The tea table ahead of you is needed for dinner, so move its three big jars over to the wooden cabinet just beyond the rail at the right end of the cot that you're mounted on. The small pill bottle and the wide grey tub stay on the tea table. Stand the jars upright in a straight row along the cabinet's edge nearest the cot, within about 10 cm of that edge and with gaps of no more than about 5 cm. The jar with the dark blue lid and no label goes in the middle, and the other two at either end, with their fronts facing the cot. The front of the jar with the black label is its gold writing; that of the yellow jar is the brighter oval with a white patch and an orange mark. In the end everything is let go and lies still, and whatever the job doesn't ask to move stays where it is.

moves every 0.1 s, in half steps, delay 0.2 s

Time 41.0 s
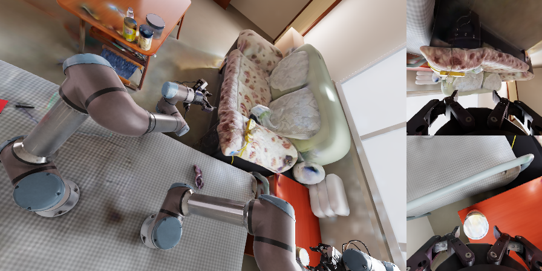C553 R732667200500600500565500576087 L599664403593522528471500596088

L309556765500432500500
L341546713500446500500
L366538673500456500500
L266558747500432500500
L307548695500444500500
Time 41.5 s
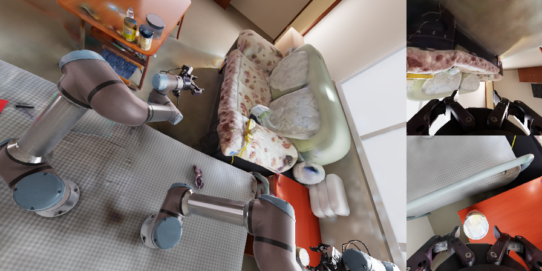C553 R732667200500600500565500576087 L578670437581522554445499584088

L340538657500454500500
L242558711501434499500
L290546663501446499500
L327536629501458499500
L241552663501440499500
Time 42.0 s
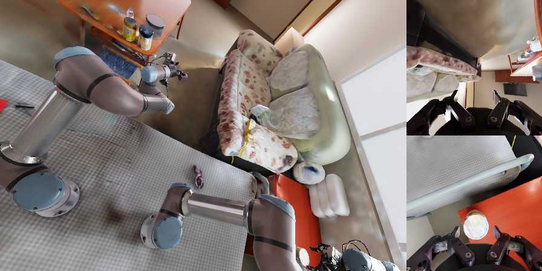C553 R732667200500600500565500576087 L550677466563522574424499565088

L293542624500452500500
L206558653501434499500
L269546612501448499500
L240550610501444499500
L309536576501460499500
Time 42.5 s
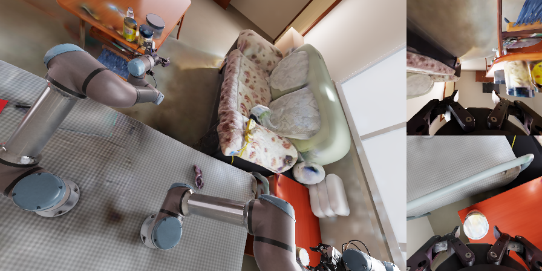C553 R732667200500600500565500576087 L515684488539522589409499541088

L334532561501466499500
L388520538501478499500
L430514522500486500500
L461508513500492500500
L480504506
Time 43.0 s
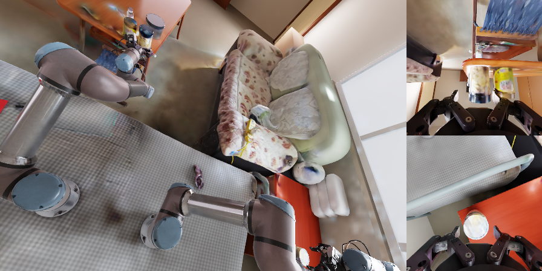C553 R732667200500600500565500576087 L487690500520521596402499521088

L490502502
L496502502
L497502500
hold
hold
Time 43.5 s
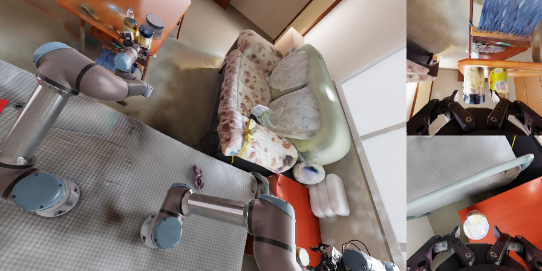C553 R732667200500600500565500576087 L483690501518521596402499518088

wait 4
L502510510
L503516520
L508522529
L511524535
L511526538
L511522532
L511522532
L510524534
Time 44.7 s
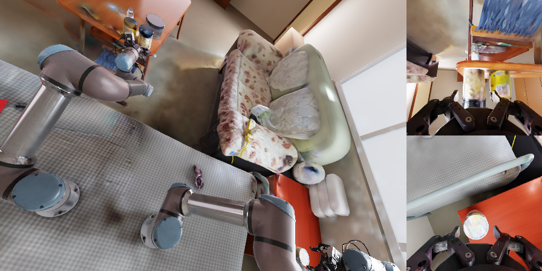C553 R732667200500600500565500576087 L484694505517521596402499518088

L511524535
L511526538
L513526539
L511522532
L510522534
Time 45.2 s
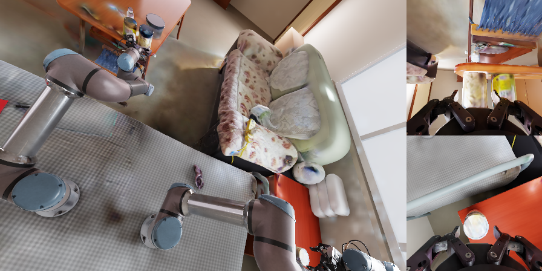C553 R732667200500600500565500576087 L485697510517521596402500518088

L510520536
L510520539
L510520542
L508518538
L508516538
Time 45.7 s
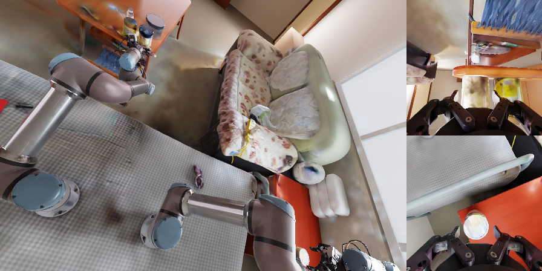C553 R732667200500600500565500576087 L487701515517521596402500518088

L508514538
L508512538
L508510535
L508508532
L507506531
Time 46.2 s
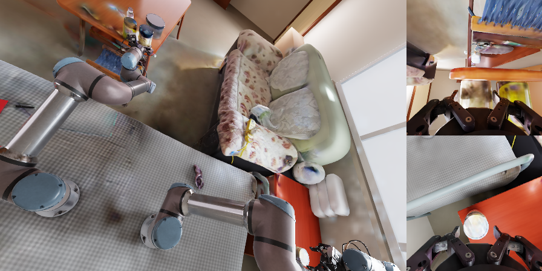C553 R732667200500600500565500576087 L488703521517521596402500518088

L506504522
L505502518
L505500515
L503500511500500500460
L504500507500500500460
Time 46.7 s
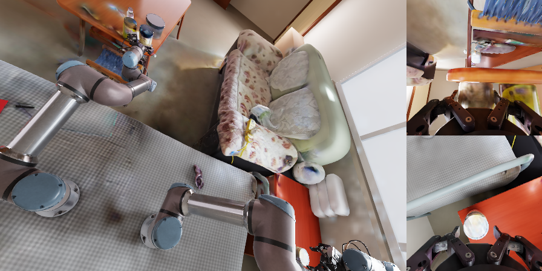C553 R732667200500600500565500576087 L488704525517521596402500518088

L502500504500500500460
hold
L501500501500500500460
L501498501500500500460
L501498501500500500460
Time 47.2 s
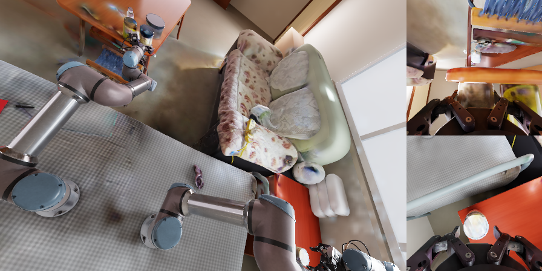C553 R732667200500600500565500576087 L489704526517521596402500518086

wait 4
L500488497
L501476496
L501476496
L500464492
L498458487
L500462486
L500470489
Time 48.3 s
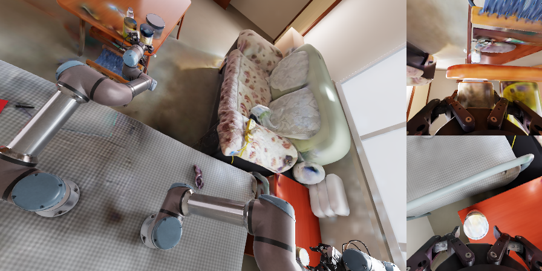C553 R732667200500600500565500576087 L488702526517521596402500518086

L500478492
L500484494
L500488497
L500490497
L501490499
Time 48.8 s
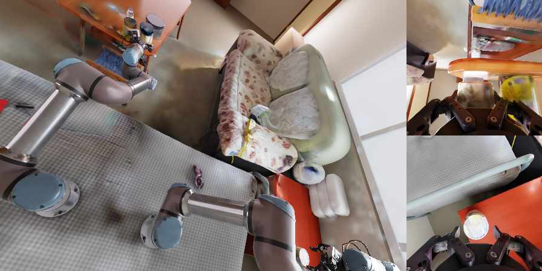C553 R732667200500600500565500576087 L488699525517522596402500518086

L501492499
L501492499
L501492499
L501492499
L500492500
L500494500
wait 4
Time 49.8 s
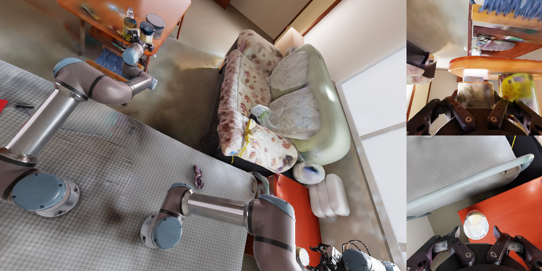C553 R732667200500600500565500576087 L488698524517521596402500518086

R503498511501496499500
R506496541504490493500
R511492587507478487500
R515486645512464478500
R512480706517450470500
R503472766521434460500
R497476722517446467500
R479470760520436461500
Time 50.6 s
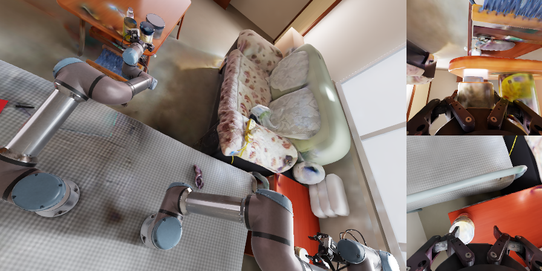C553 R734665215508600505553492584087 L488698524517521596402500518086

R452464797523424455500
R454470745519438463500
R422462788521424454500
R435472713516444466500
R395464761520428455500
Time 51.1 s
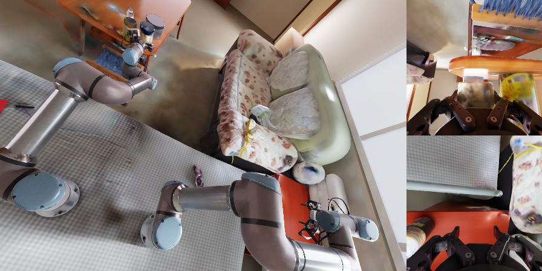C553 R731661251522596519522476594087 L488698524517521596402500518086

R413472698516444466500
R364464748520428455500
R389472689516444466500
R335464735521428454500
R367472677516444466500
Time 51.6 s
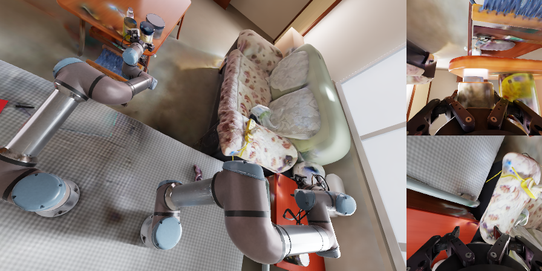C553 R717656290532586539480466592087 L488698524517521596402500518086

R309466716521428454500
R347474661517444464500
R287470690521430454500
R332478641517446464500
R275474662523432455500
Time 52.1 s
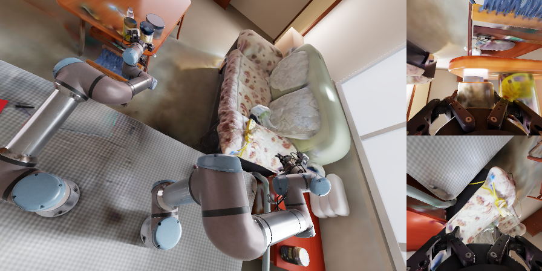C553 R694651321533574558444466576087 L488698524517521596402500518086

R323480619519448465500
R268478631521436457500
R321484595517452467500
R274482601521442460500
R244484595525438455500
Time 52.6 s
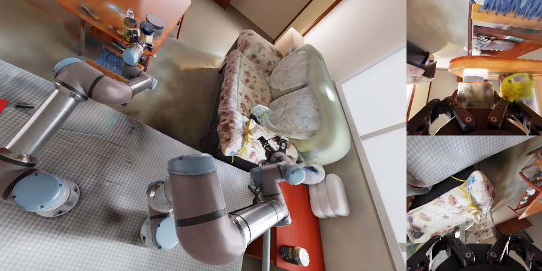C553 R664647342526561575418474551087 L488698524517521596402500518086

R290488572520448464500
R274490563521448463500
R284494547521450465500
R299496536520454467500
R338498524516464474500
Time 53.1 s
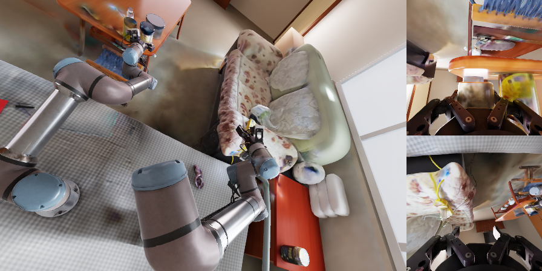C553 R631645355514548587403488523087 L488698524517521596402500518086

R390498515511476483500
R435500508507486490500
R466500504504492496500
R483502501
R492502500
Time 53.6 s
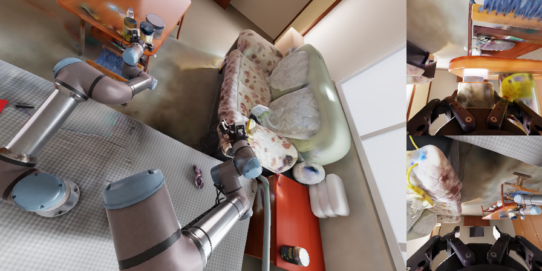C553 R609644359504540592400499505087 L488698524517521596402500518086

R496502502
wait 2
L532492489500508500490
L622472455500526500490
L750442391499552501490
L737438396500548500490
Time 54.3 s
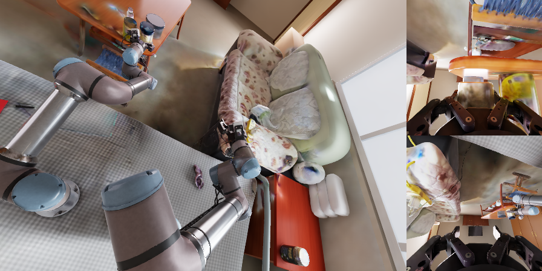C553 R608644359503539592400500504087 L488698524517521596402500518086

L688450413500538500490
L765430348499558501490
L710444376500546500490
L669452395500538500490
L761426303500562500490
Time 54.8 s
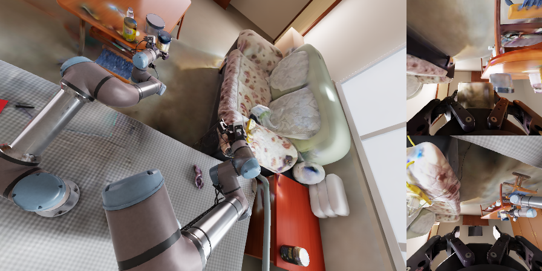C553 R608645359503539592400500504087 L521691510539522589409500541086

L710440335500550500490
L672448360501542501490
L749424254501566501490
L696438297500554500490
L659448331500544500490
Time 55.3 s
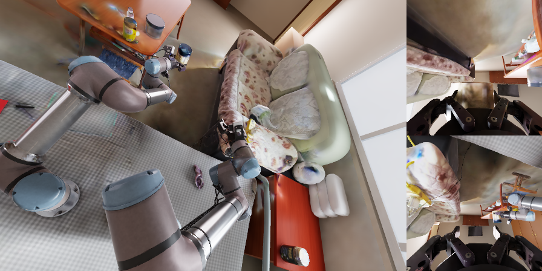C553 R608645359503539592400499504087 L551684489560523577421500561086

L713424217501570499490
L665438268501556499490
L631448307501546499490
L663430203501566499490
L622444261501552499490
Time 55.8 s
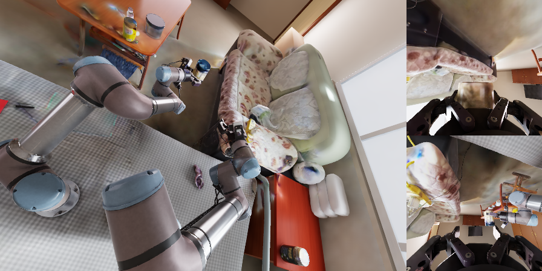C553 R608645359503539592400500504087 L583674454581523554444500583086

L595454304501542499490
L609440216501560499490
L580452274501548499490
L589438189500566497490
L561450256500552497490
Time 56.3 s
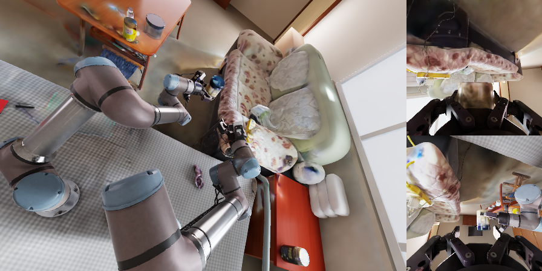C553 R608645359503539592400499504087 L602667419592523531468500595086

L551448232500556497490
L535456272500548497490
L521468331500534497490
L512478391501522499490
L505486439501512499490
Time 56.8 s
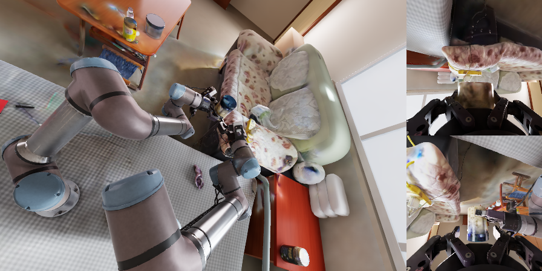C553 R608645359503539592400499504087 L612660380598522504496500600086

L502490469501506499490
L501492484
L500494492
L500496494
L500496497
